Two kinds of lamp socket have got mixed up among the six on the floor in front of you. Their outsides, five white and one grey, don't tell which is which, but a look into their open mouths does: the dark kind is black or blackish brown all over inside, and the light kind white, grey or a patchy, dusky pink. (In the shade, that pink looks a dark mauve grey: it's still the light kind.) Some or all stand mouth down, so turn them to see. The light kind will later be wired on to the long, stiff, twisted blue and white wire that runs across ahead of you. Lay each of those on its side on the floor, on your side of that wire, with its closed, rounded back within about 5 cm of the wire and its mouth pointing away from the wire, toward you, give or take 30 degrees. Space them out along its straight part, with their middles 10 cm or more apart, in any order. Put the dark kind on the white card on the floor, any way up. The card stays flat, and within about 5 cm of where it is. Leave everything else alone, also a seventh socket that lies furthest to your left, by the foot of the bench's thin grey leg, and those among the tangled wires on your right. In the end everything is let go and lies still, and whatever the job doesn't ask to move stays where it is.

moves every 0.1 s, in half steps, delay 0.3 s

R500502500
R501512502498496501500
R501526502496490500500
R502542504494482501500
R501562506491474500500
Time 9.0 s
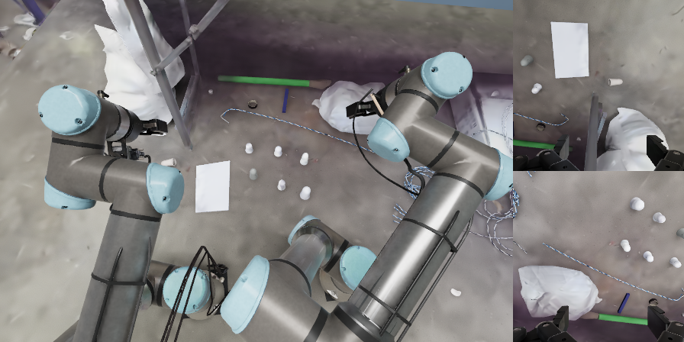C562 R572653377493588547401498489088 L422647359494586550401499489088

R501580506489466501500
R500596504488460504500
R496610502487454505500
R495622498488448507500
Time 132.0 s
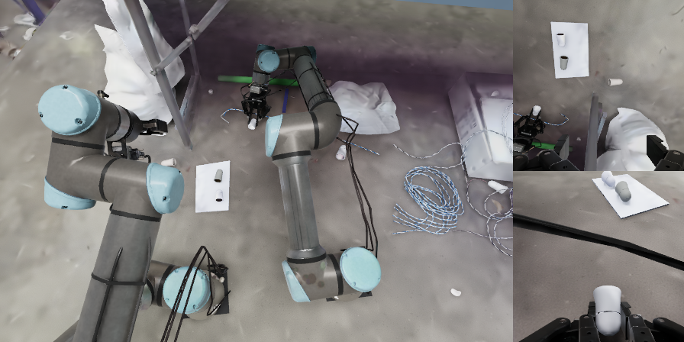C562 R489748442481577438404499528029 L422647359494586550401499489088

R498500501500498500537
R498500501500500500537
R498498501500500500537
R500482500504500498532
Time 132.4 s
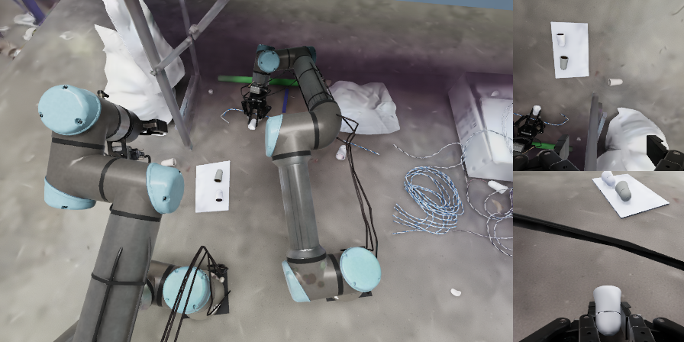C562 R489748442481576438404499528029 L422647359494586550401499489088

R500466500505500497515
R501422506515500494500
R504380512528500492500
R507358521536500490500
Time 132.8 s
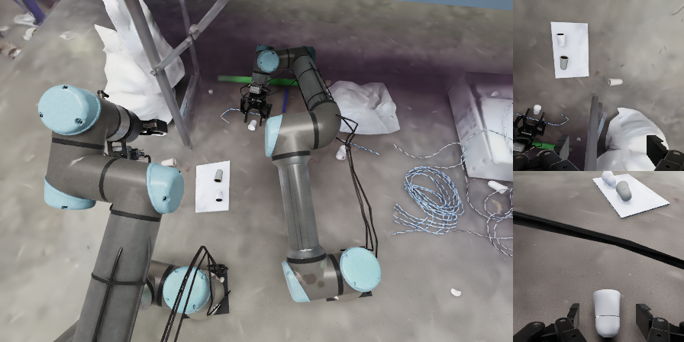C562 R489748442482577438404500528066 L422647359494586550401499489088

R510346531541500487500
R510368531539502488500
R510392527536502490500
R508428519526502493500
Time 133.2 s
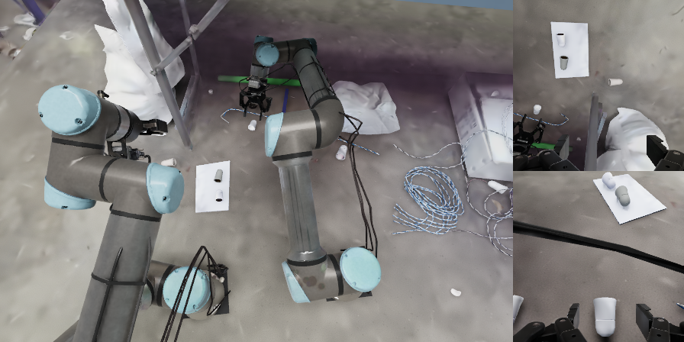C562 R489734444485584447404500527067 L422647359494586550401499489088

R504454512516500496500
R503474505510500497500
R502486504
R501492502
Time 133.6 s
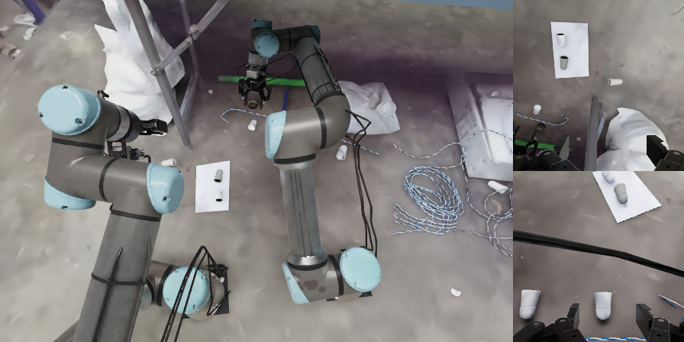C562 R490722447488590459404500528067 L422647359494586550401499489088

R500494500
R500496500
hold
hold
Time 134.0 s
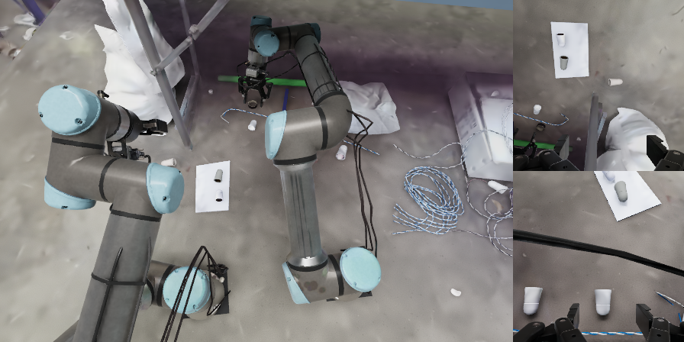C562 R490721448489591461404500528067 L422647359494586550401499489088

hold
hold
hold
hold
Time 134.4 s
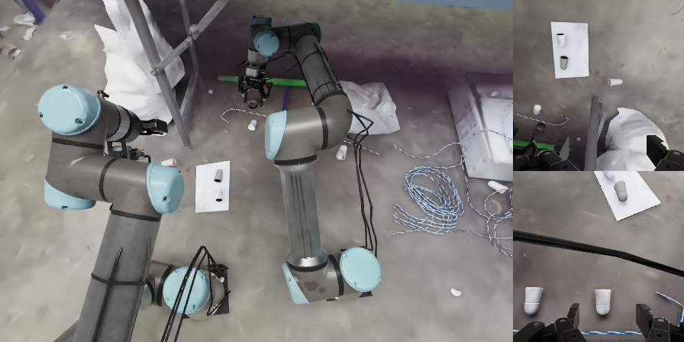C562 R490721448489591461404500528067 L422647359494586550401499489088

hold
hold
hold
hold
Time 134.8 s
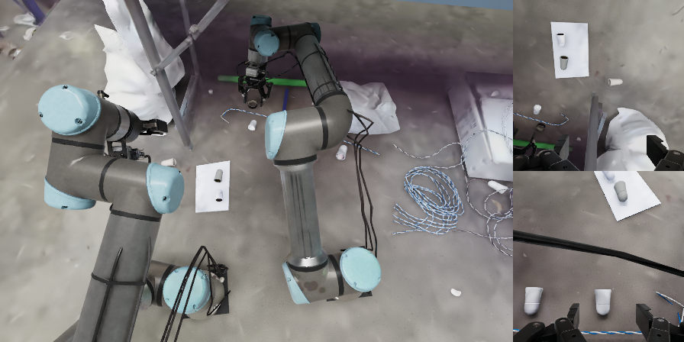C562 R490721448489591461404500528067 L422647359494586550401499489088

hold
hold
hold
hold
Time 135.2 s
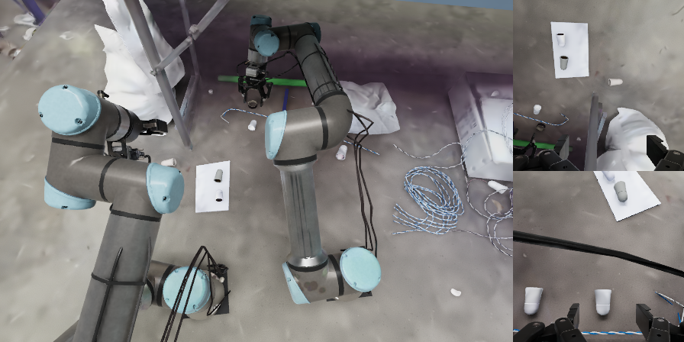C562 R490721447489591461404500528067 L422647359494586550401499489088

hold
hold
hold
hold
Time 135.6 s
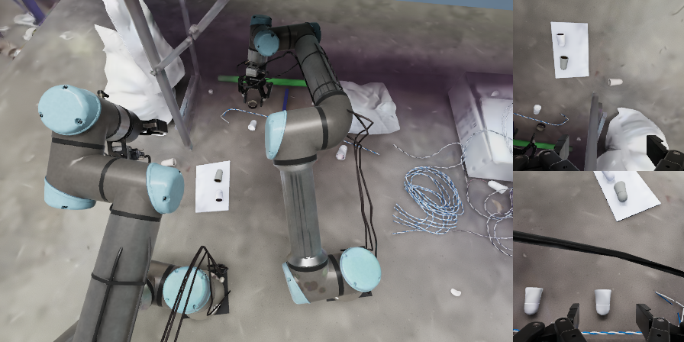C562 R490720447489591461404500528067 L422647359494586550401499489088

done
